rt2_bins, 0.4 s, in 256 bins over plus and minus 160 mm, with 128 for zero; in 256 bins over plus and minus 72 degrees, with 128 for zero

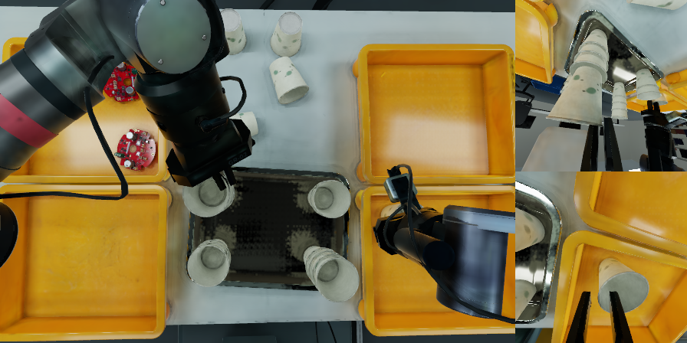R 223 -293 87, 3 -13 -99, 25 -96 13, 22. L 311 43 226, -58 -23 -78, 49 -86 -12, 4. Camera 293 8 691, 7 -3 -100, -1 -100 3

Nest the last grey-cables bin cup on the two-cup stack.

0 128 128 127 128 128 128 241 128 128 99 128 128 128 249
